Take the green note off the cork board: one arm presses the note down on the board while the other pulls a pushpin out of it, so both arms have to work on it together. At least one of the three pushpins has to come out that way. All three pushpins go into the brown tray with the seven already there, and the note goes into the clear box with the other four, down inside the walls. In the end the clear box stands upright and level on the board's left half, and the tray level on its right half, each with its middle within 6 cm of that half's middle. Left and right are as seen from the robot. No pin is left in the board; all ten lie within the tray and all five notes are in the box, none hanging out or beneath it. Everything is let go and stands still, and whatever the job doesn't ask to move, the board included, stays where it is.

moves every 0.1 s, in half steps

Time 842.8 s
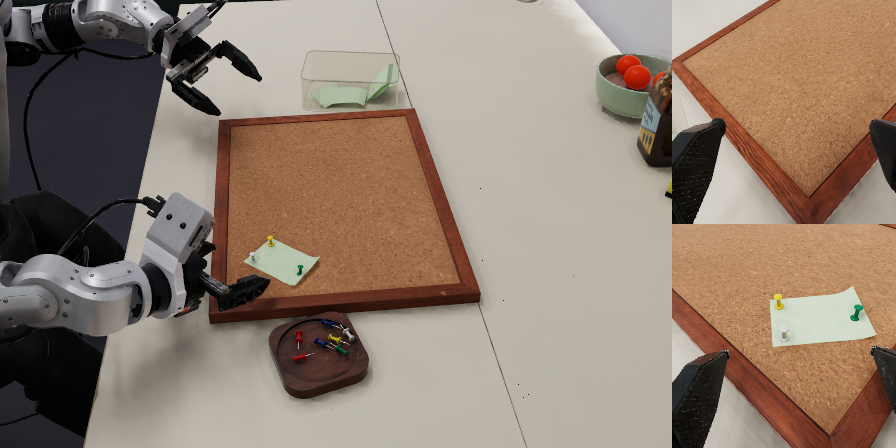C540 R474636393561538570575500434082e400613362 L469627471577541452441520422082e388611492

R502496504498500502460 L518496509500500500460
R506492510496500504460 L535492518500500500460
R509486518490500508460 L555490528500492506468
R513482523486500509473 L565494535500486510486
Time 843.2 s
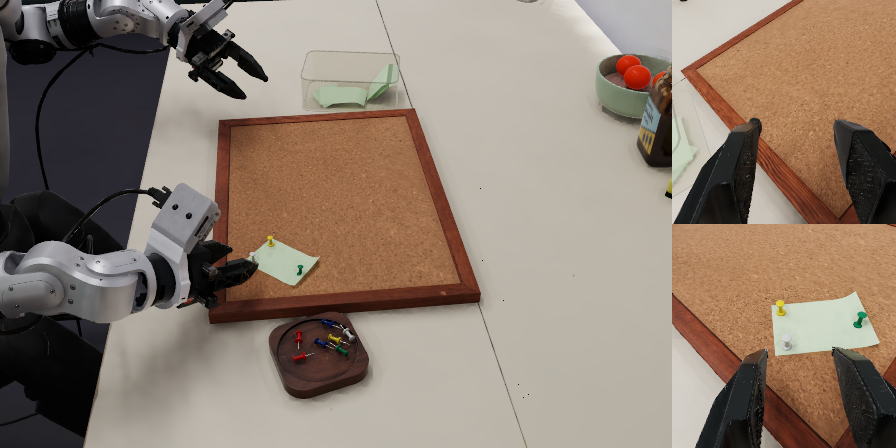C540 R475635395560542568575501434032e402612362 L476625474578541453442519421039e394610493

R509488518488500509486 L553502532497484514495
R511494522486500511500 L549512534497476520500
R515494529481502515500 L551510534497470522500
R519496535477500517500 L557510536497464524500
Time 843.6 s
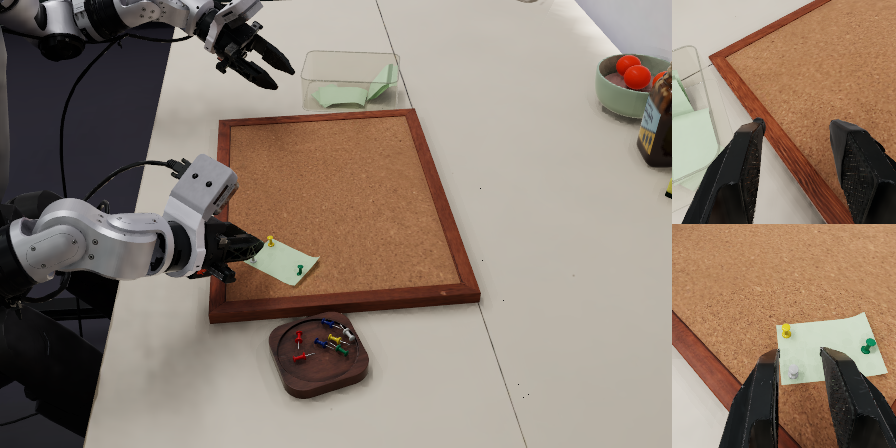C540 R478632400556552564575500434023e409611362 L486625479580548463453513413036e405608492

R517502533477502519500 L555512536495464526500
R515512527477502519500 L553514536495464526500
R511518524479502517500 L547516534497466526500
R509518516486502511500 L533514525499476520500
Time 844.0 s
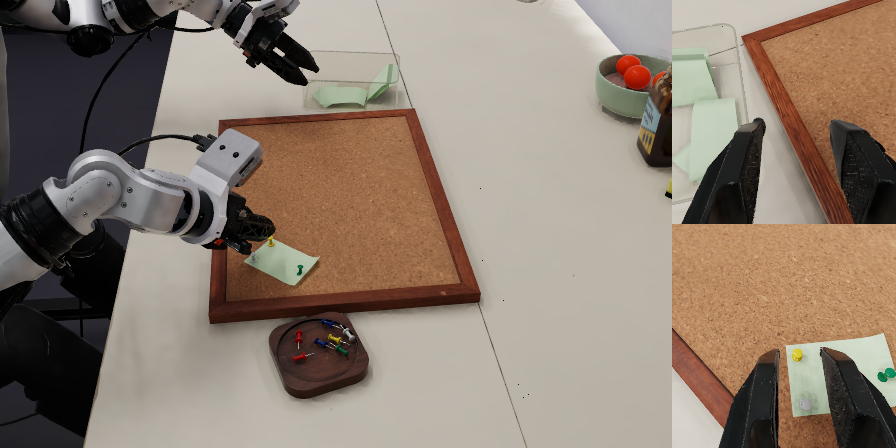C540 R480633406550564558575500434023e418609365 L495626483578557476469503405036e416605489

R506520508492502508500 L527510523501480516500
R506518504494502504500 L525506519499482512500
R508514502 L525502517499484512500
R508510502 L521500515502486510500
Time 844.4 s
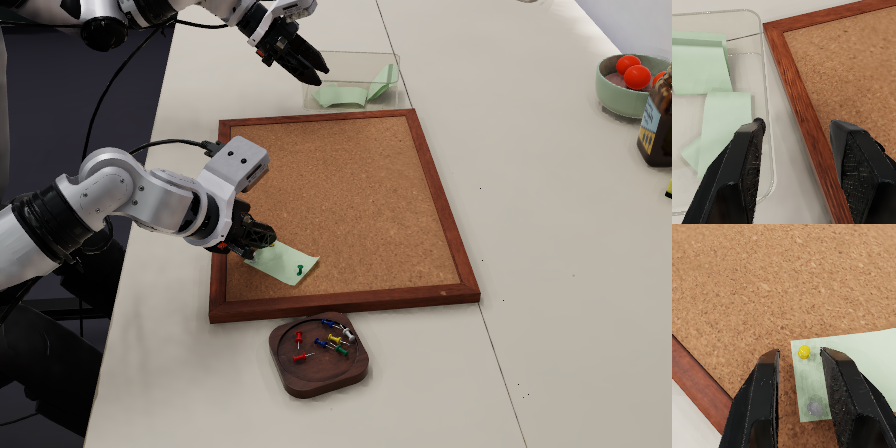C540 R480637407548568555575501434023e420609367 L499628486576563484479500402036e422602486

R510506502 L517500515502488508500
R508502504 L512500509502492504500
R508504502 L514494509502494504500
R508506502 L518492507502494504500
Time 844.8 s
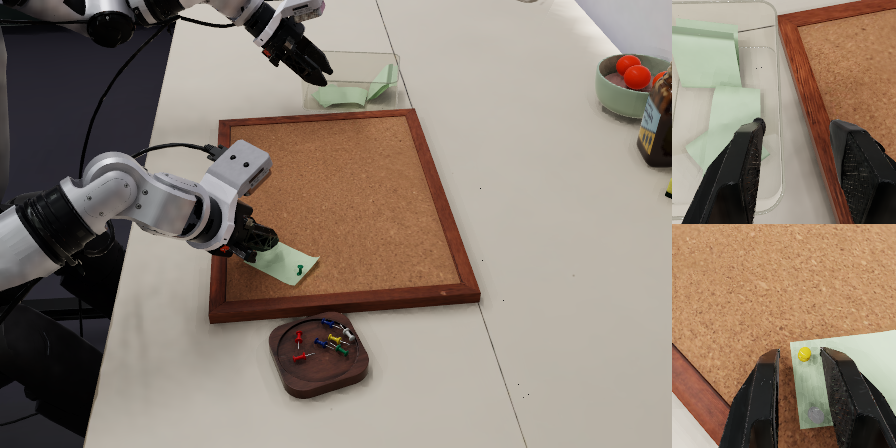C540 R481638407548568555575500434023e420609367 L500629487573567487484498401036e425600485

R508510502 L520492509502492504500
R506506502 L514494507504494502500
R504502500 L510490504
L508488500
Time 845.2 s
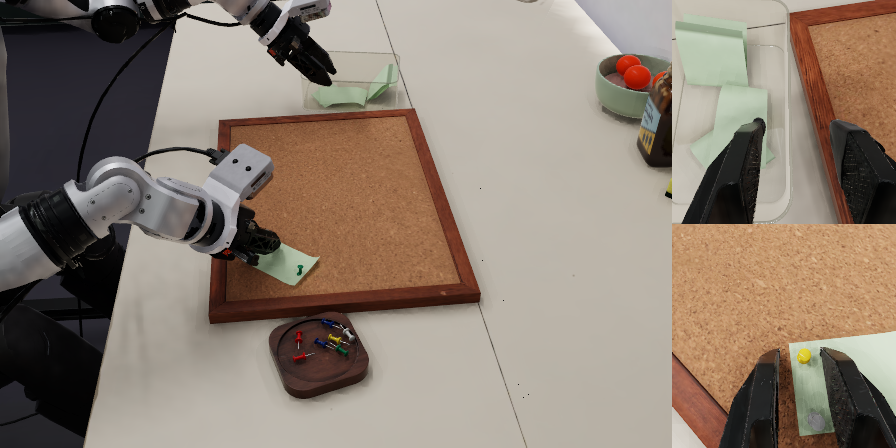C540 R481640407549568555575500434023e420610368 L501630488572569489487498401036e427598484

L508486498
R504498500 L508486498
R504498500 L506490500
L504494500
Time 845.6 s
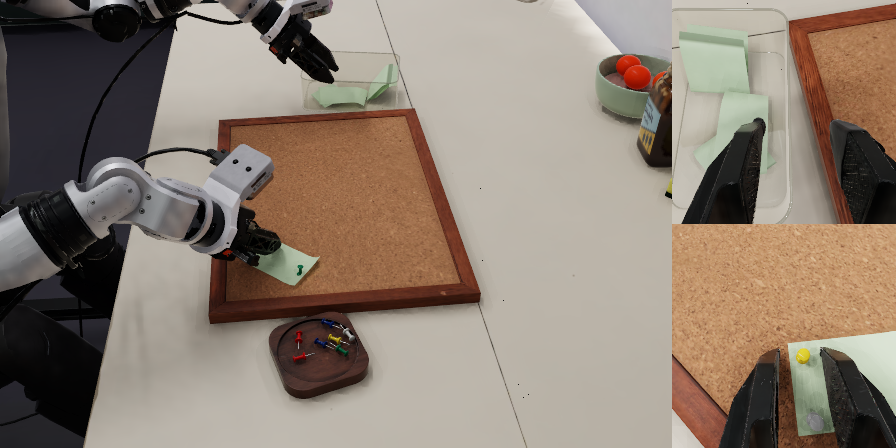C540 R481640407549568555575500433023e420610368 L502628488573568490487499401036e428597484

L502496500
hold
hold
hold
R500498500500500500477 L502514502500498500485
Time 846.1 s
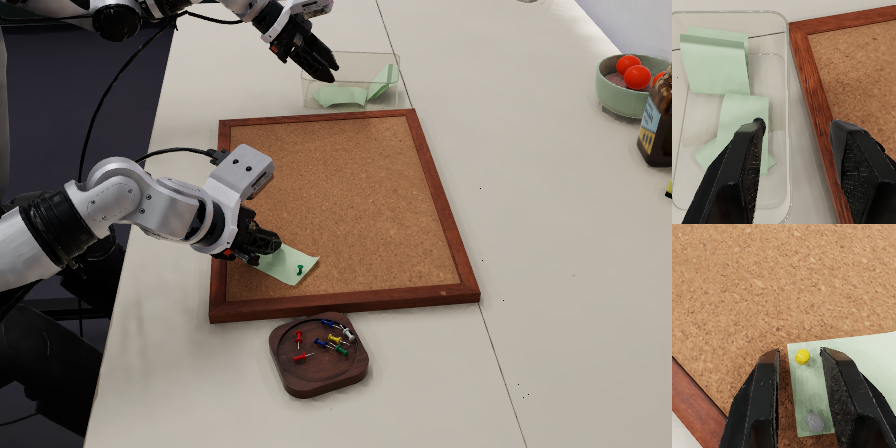C540 R482640407549568554575500433017e420610368 L502628488573568490487500401033e428597483

R500498500500500500477 L504528502500498500485
R500498500500500500490 L504538506500498498492
L502544508
L500532504498498500477
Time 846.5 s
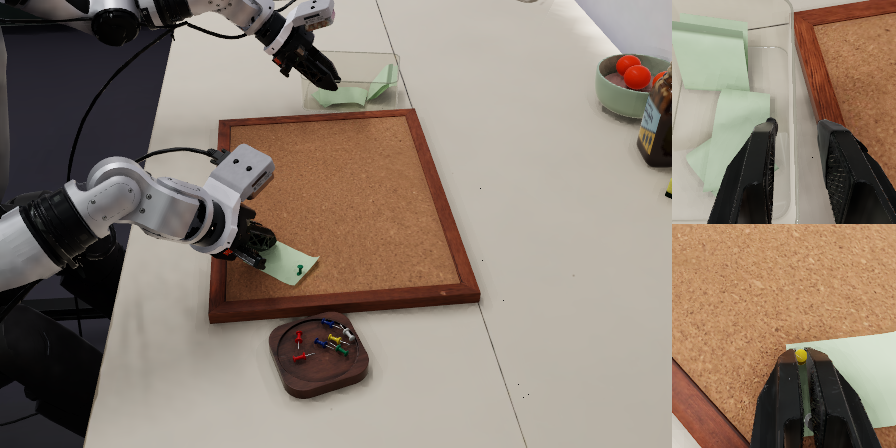C540 R482640407549568554575499433005e420610368 L503633489574567491488500401016e428598483

L498518502498498500477
L496510502500498502490
L496508500
L496510502
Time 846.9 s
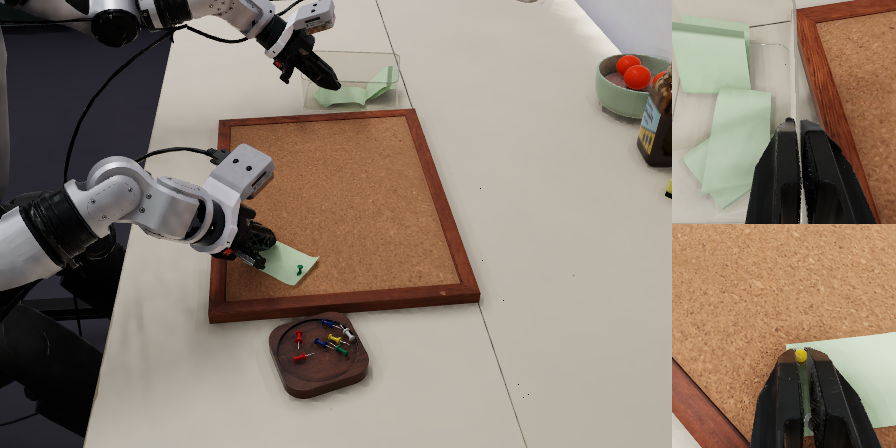C540 R482640407549568554574499433005e420610368 L504634489574567491488500401002e428599482

L496508502
R502496500 L496508500
R504492500 L496508500
R506488500 L496508500
R506486500 L496508500
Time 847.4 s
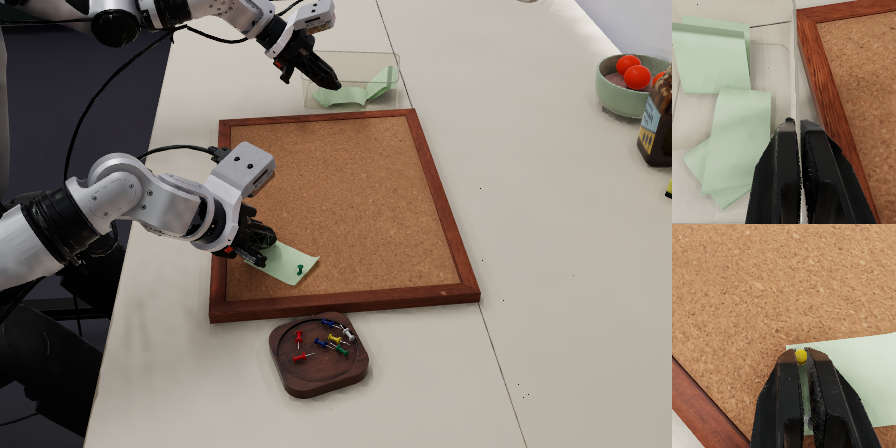C540 R482639407549569554575499433005e420609368 L504634489574567491489500401002e428599482

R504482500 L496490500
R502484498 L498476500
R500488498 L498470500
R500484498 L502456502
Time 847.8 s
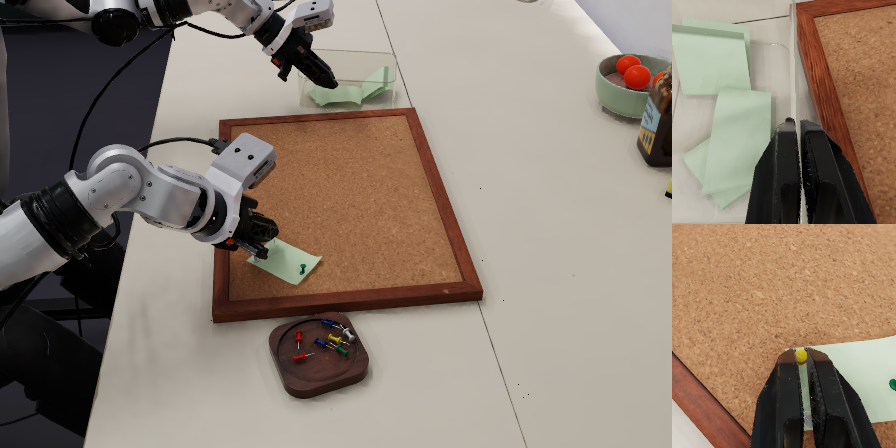C540 R483636407549568554575499433005e421609368 L502633489572569492489500401002e428598483

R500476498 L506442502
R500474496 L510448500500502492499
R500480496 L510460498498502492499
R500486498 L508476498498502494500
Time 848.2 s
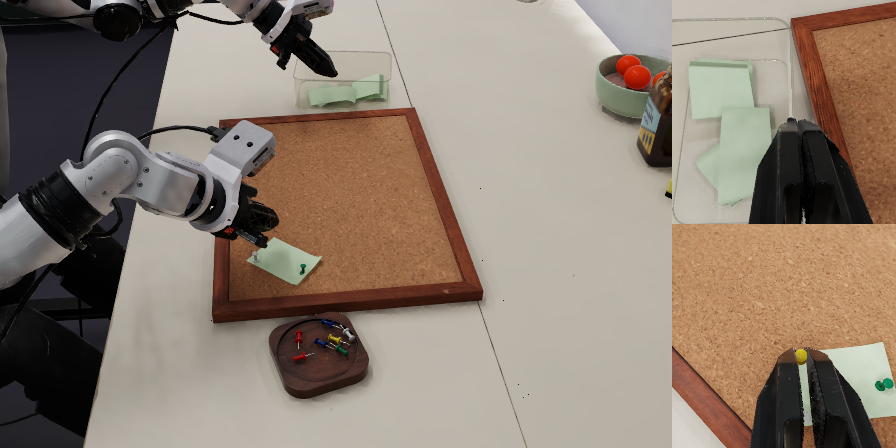C540 R483632407550568554574498433005e423607367 L502629489572569492489500401000e428597483

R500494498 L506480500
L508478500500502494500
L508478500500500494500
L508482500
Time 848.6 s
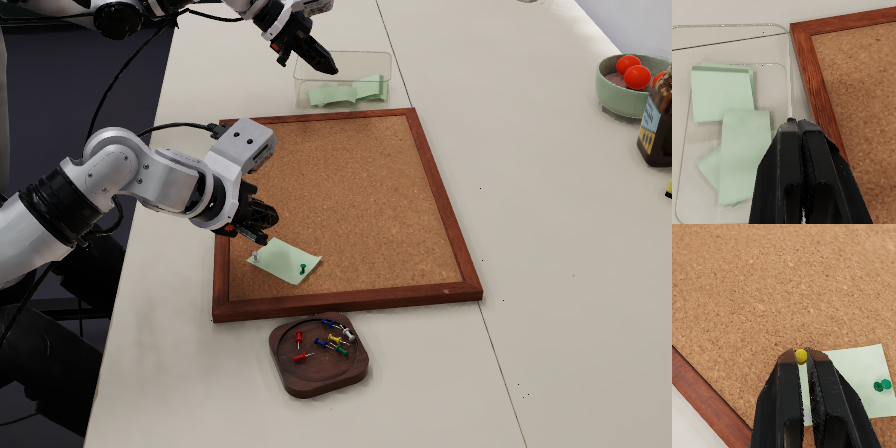C540 R483631407550568554574498433005e423607367 L503627489573568492489500401000e428597484

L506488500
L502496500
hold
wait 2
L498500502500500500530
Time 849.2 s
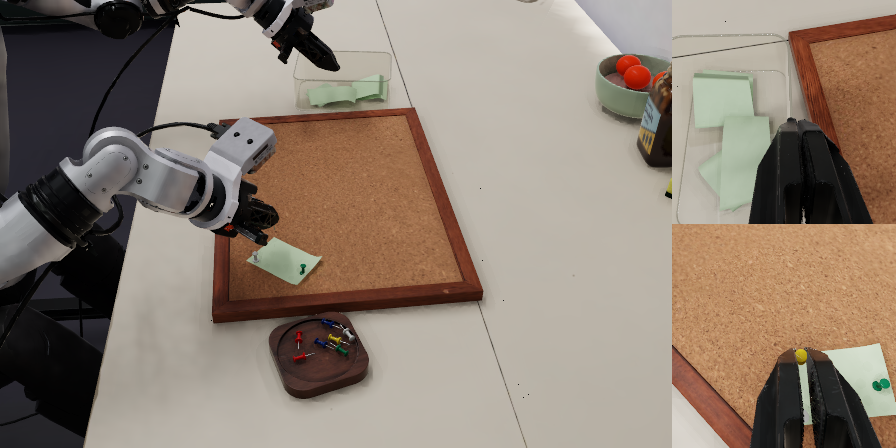C540 R483631407550568554574499433005e423607367 L503626489573567492489500401004e428596483

L498500502500498500530
L498504502500496500521
L496512504498496502505
L496528500498498502493
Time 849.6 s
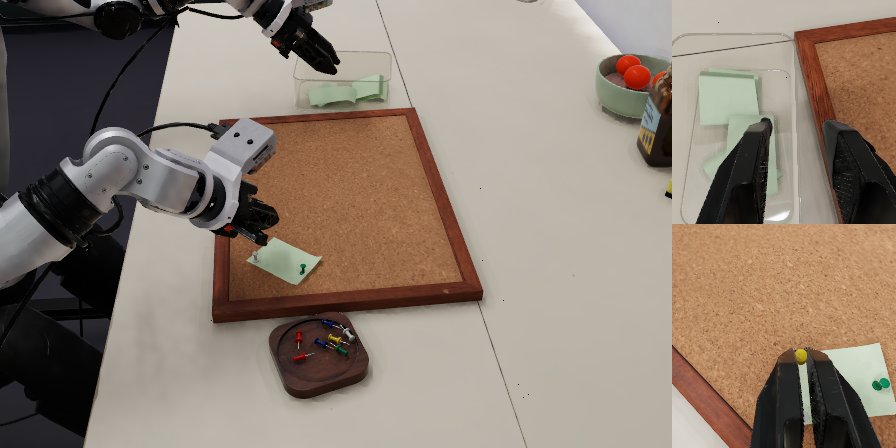C540 R483631407550568554574499433005e423607367 L503627490574567493491500400028e428597483

L498542498498500500492
L500550498500500500495
L502548498
L500532498502500500477
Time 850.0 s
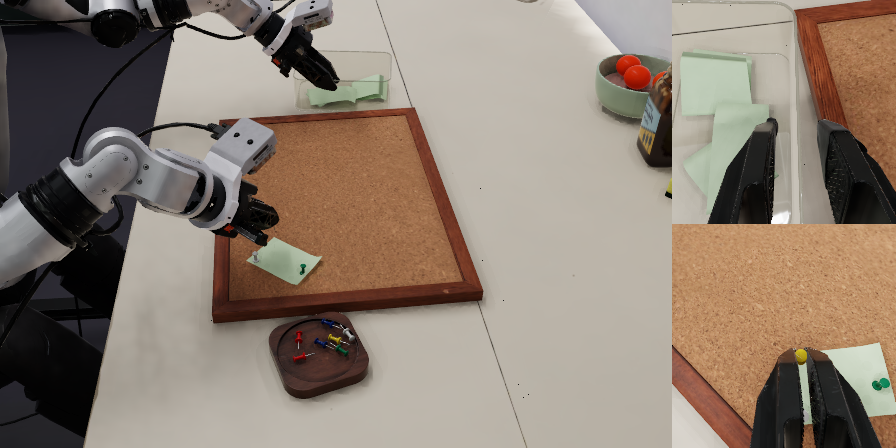C540 R483631407550568554574499433005e423607367 L503634489574567492491498400016e427599483

L498518500502500500477
L498508498502502500490
L498506496
L498506496
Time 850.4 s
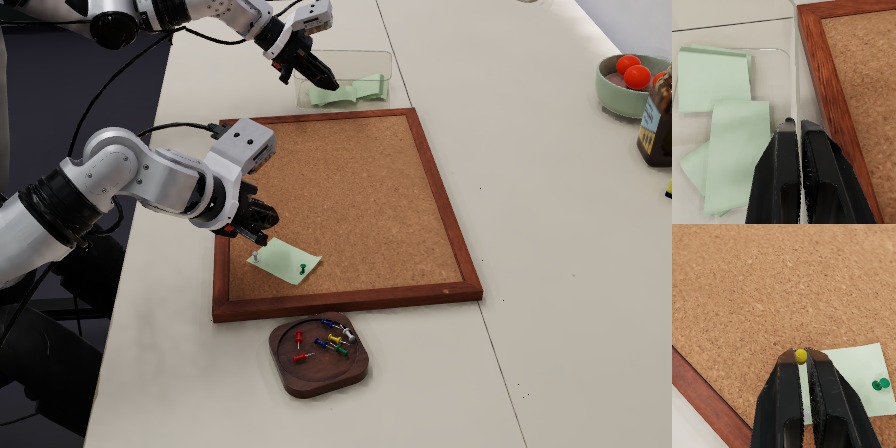C540 R483631407550568554574499433005e423607367 L503635490574566493491499400002e427600482

L498506498
L498498498
L498488498
L498470498
L500452498
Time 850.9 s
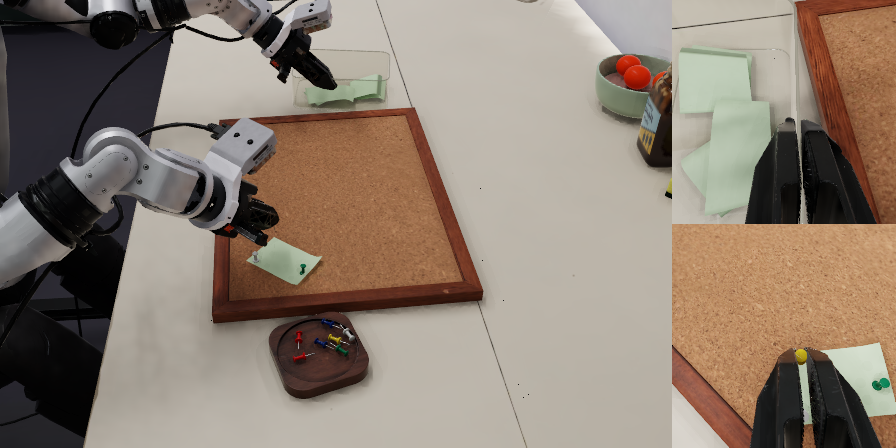C540 R483631407550568554574499433005e423607367 L502633490573568493491500400002e427599483

L504448500
L506452498
L504468498
L504478498
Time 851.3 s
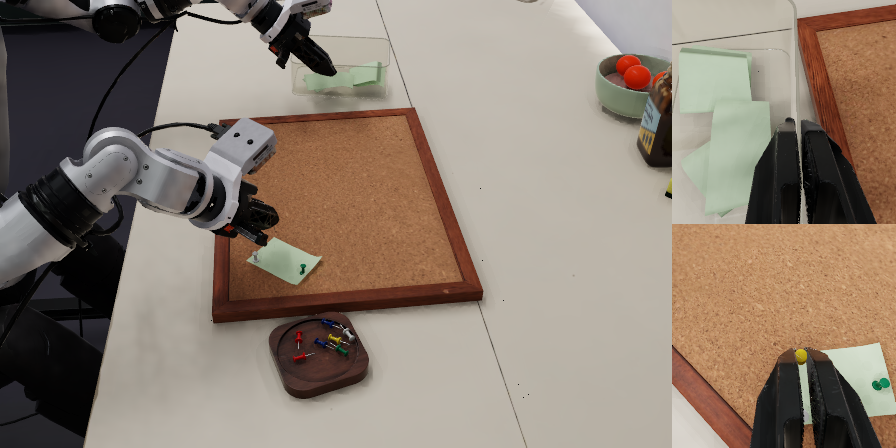C540 R483631407550568554574499433005e423607367 L502628490573568494491500400002e428598483

L506482500
L506484500
L508484500
L506484500
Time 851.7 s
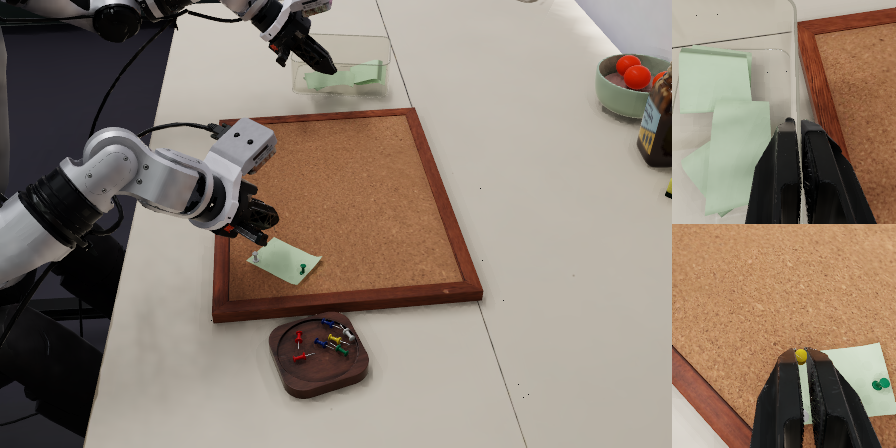C540 R483631407550568554574499433005e423607367 L502627489573568493491500400002e428597483

L504490500
L502496500
L502496500
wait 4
R505500482498502504508 L497500486500502500508
R510502464494504506500 L491500472500504500500
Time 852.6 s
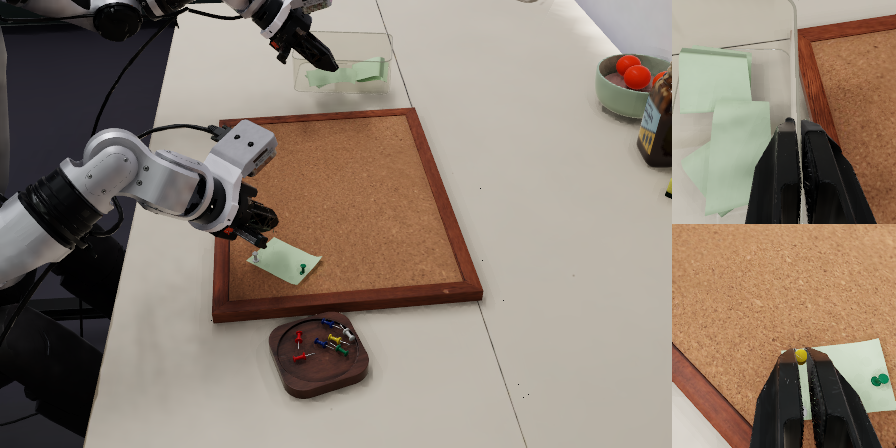C540 R483632405549569553574499433006e423606366 L503626488574567493490500401002e428598483

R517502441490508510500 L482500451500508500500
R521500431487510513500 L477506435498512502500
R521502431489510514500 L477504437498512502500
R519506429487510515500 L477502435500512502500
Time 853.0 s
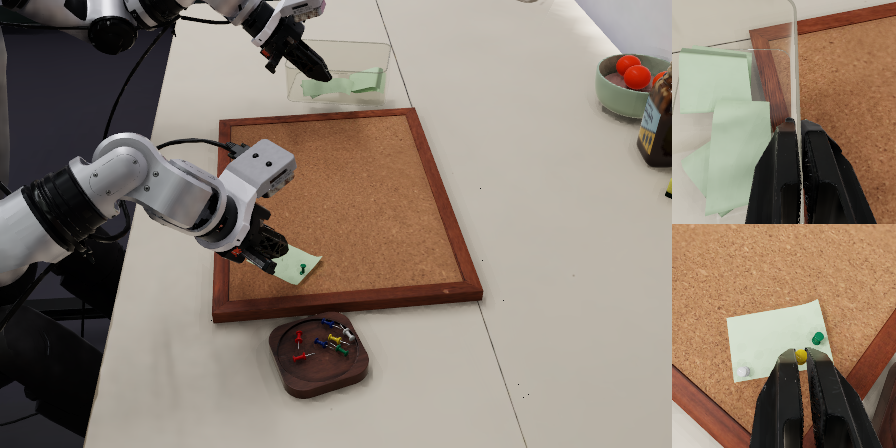C540 R486632393546576545570500428006e426601363 L500625478574566487484499401002e426602481

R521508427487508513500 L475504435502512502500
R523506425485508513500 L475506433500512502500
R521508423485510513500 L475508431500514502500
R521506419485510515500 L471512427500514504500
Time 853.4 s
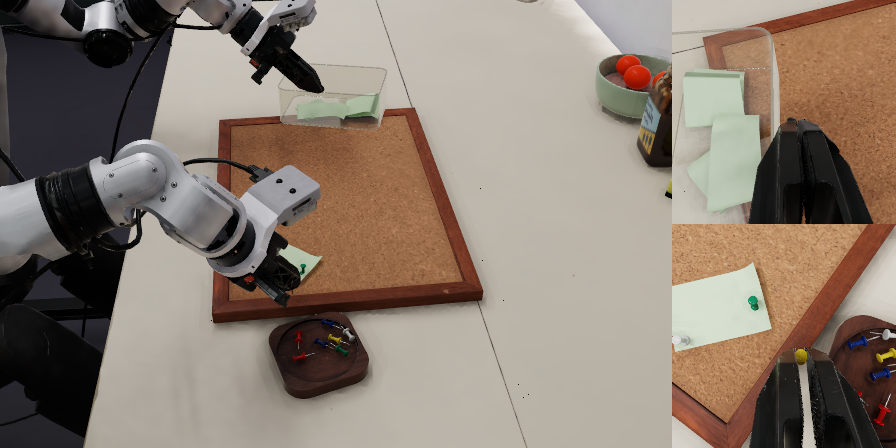C540 R490633380542583537565501424006e429595362 L497624467574565482476499403000e426605477

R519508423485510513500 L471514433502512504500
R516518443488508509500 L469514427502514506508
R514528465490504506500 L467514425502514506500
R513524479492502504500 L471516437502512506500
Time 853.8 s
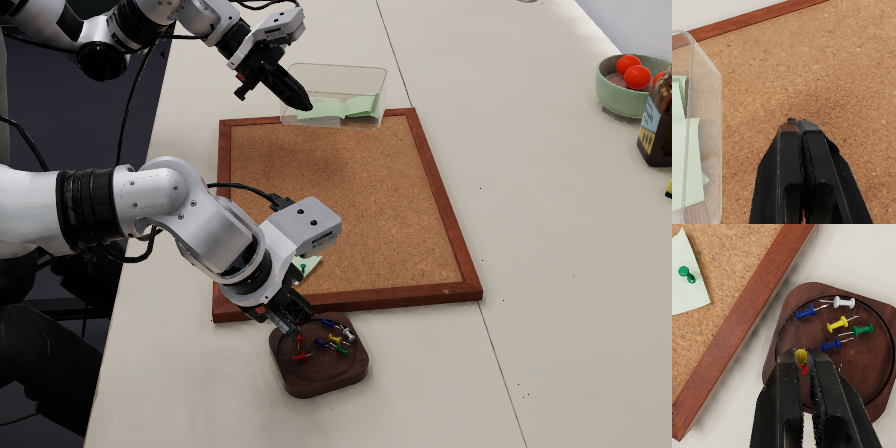C540 R492636372538587531562501421006e432591363 L493624455572565476468499405000e425607472

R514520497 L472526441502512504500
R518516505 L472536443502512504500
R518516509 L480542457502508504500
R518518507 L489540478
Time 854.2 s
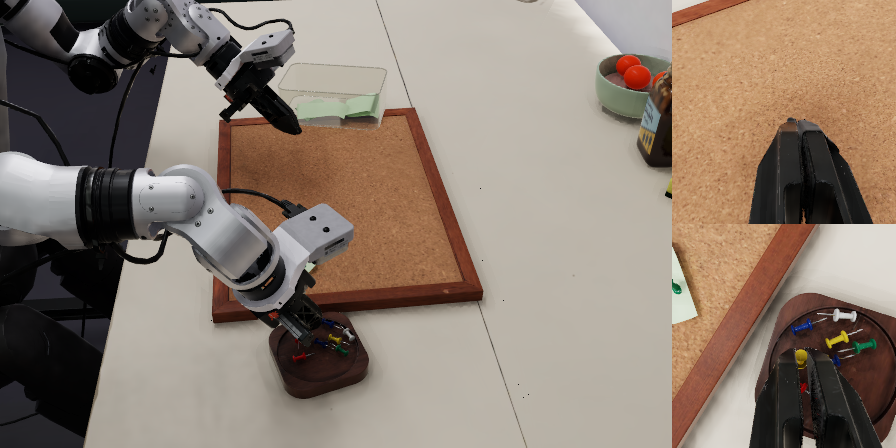C540 R495638373538587531562501421006e435591367 L490627447570566472463499407000e423610469

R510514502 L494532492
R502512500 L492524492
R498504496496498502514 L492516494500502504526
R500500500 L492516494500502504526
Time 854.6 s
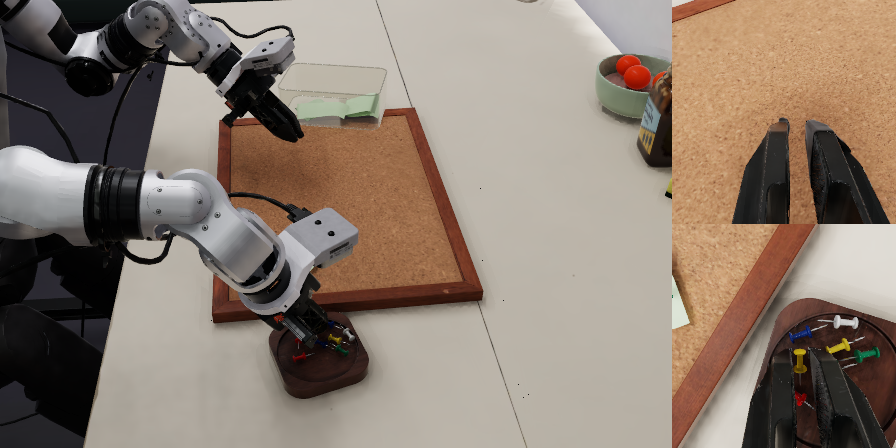C540 R496640373538588530561501421014e436591369 L490629447570565472463500407016e422611469

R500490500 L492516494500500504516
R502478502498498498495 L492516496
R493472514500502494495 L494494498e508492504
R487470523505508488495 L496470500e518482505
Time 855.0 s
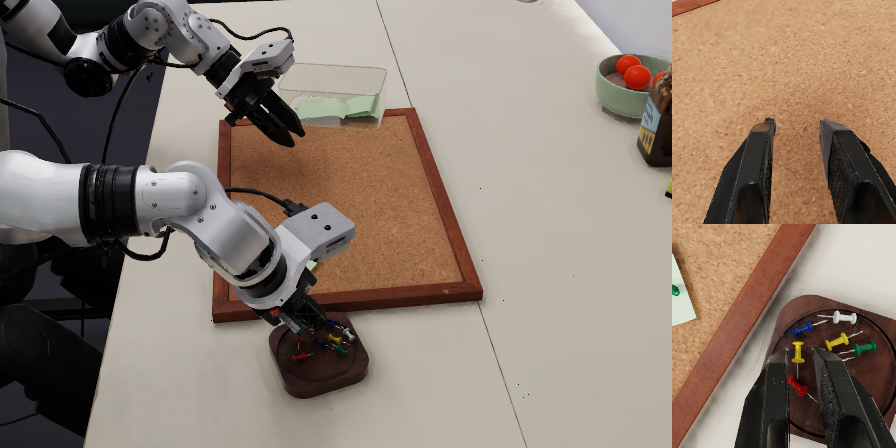C540 R494638373538588529561500421014e434592367 L489629447570567474464501407024e422611468

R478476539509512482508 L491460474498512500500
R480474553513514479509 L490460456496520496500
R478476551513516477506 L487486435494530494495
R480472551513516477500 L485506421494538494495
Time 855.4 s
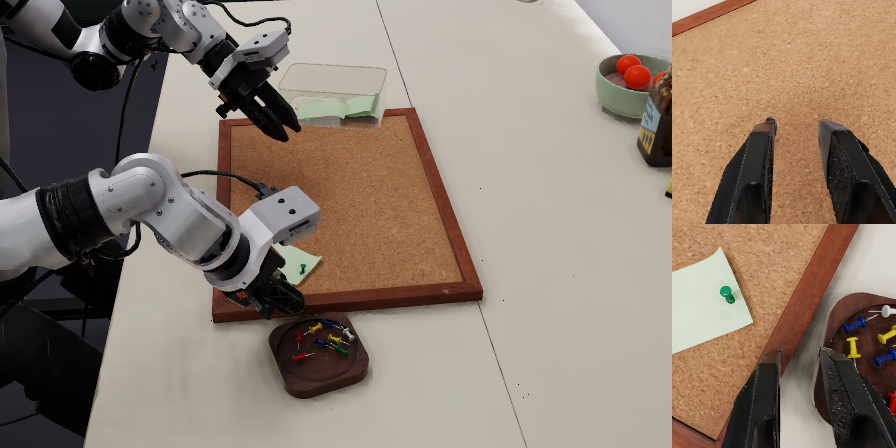C540 R489637381549582530554499416022e426600363 L488624439568564464453500412022e425609469

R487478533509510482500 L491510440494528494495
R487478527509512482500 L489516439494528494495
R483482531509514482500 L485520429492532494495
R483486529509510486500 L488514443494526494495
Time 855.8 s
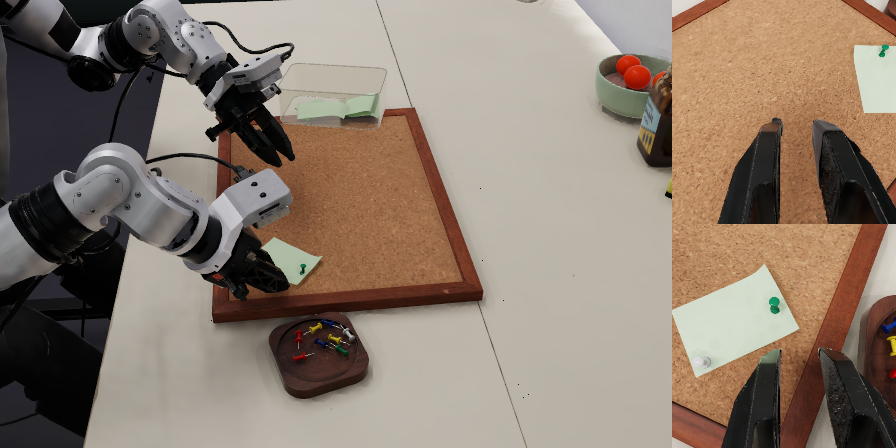C540 R485636388558575531548499412022e421608366 L486627428562560450438499422016e424609470

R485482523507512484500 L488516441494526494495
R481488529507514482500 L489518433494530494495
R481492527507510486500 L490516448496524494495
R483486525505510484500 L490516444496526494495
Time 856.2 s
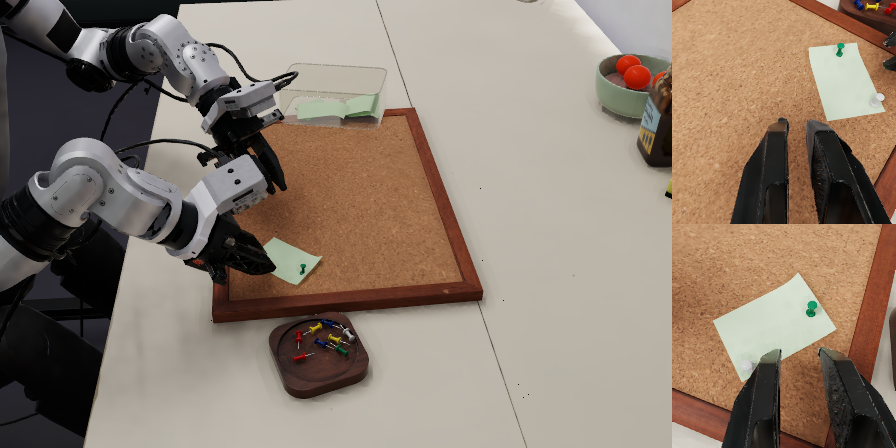C540 R482634393566569530542499409022e416614371 L484631419555558440427500432008e424610469

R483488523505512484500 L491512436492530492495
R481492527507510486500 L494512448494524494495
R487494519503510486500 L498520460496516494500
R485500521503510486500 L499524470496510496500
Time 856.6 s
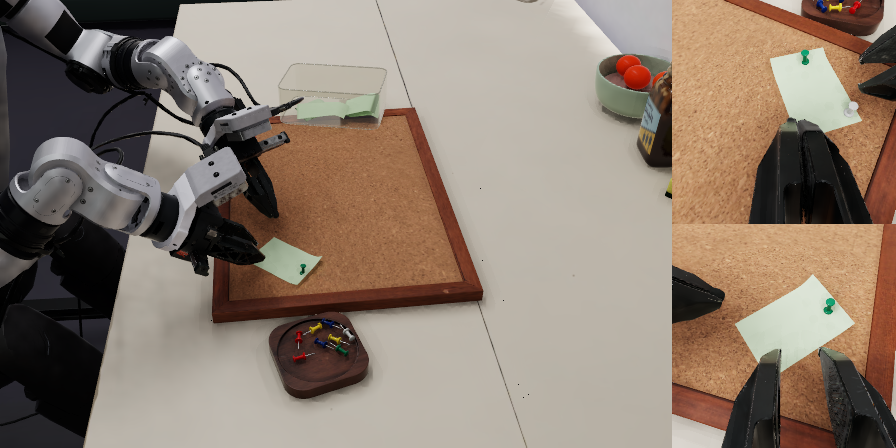C540 R478634397573563528535500406022e411618376 L483635411549555432419501442000e424609467

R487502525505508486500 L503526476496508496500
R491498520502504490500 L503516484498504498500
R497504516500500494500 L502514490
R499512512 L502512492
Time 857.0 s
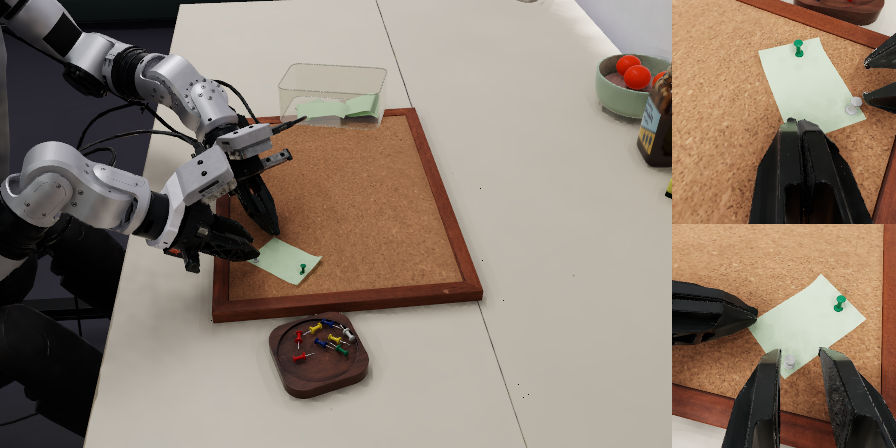C540 R477635399577559526532500405022e406620379 L484639409548554431417501444000e424610465

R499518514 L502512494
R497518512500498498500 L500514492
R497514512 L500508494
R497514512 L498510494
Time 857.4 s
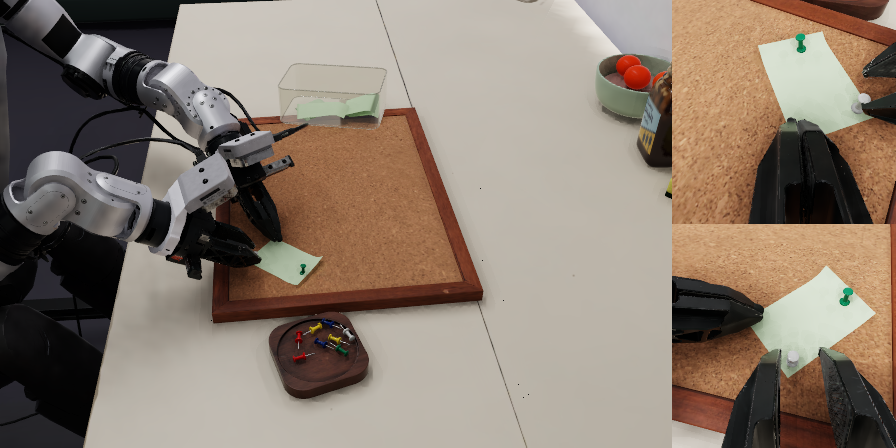C540 R478638399577558525532499405022e405621379 L484641409548553431417502444000e424610465

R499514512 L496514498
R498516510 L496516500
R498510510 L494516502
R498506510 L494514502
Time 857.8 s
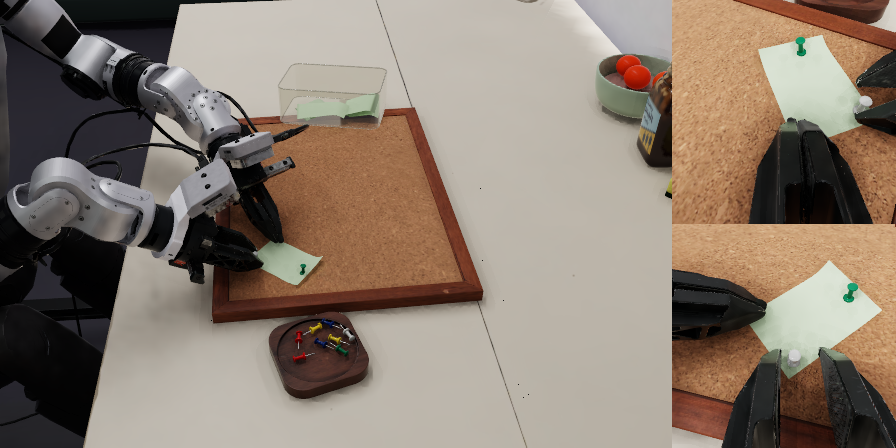C540 R478639399577558525532499405022e404621379 L485641408549551429417503444000e424610465

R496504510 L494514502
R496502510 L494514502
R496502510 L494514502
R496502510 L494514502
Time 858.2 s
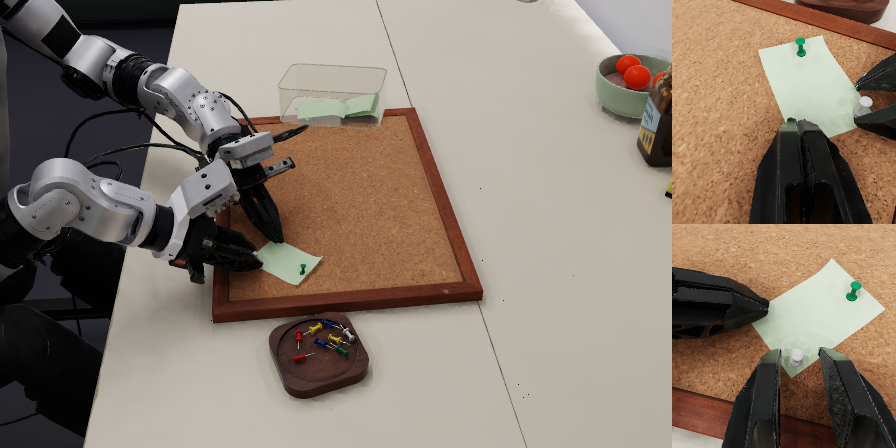C540 R478640400577558526532499405022e404621379 L485641408549551429417503444000e424610464

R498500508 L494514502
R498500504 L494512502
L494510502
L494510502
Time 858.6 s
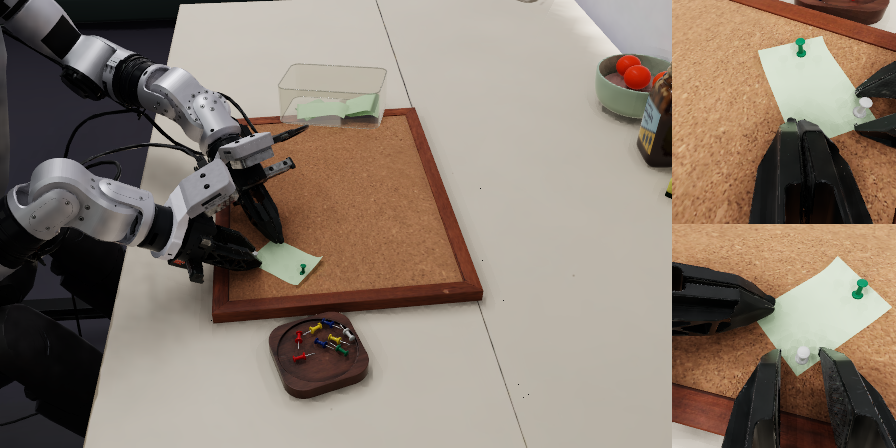C540 R477640400577558526533499405022e404621379 L485641408549551429417503444000e424610464

L494510502
L494510502
L494510502
L494510502
L494510502
L494510502
L496510502
L494510502
R502500500 L494510502
R502500498 L494510502
R502500498500500500479 L494510502
R502500498500502500479 L494510502
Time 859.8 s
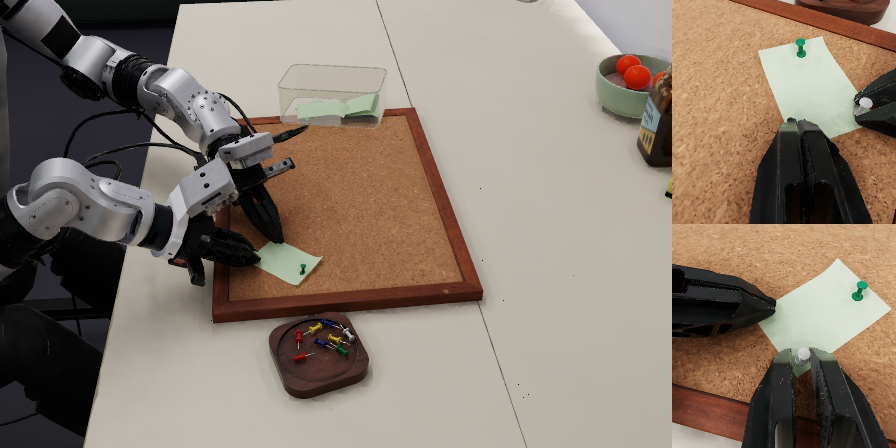C540 R478640400577558526532499405008e404621379 L485641408549551429417503444000e424610464

R502500498500502500491 L494510502
L494510502
L494510502
L496510502
R502496500 L494510502
R504494500 L494510502
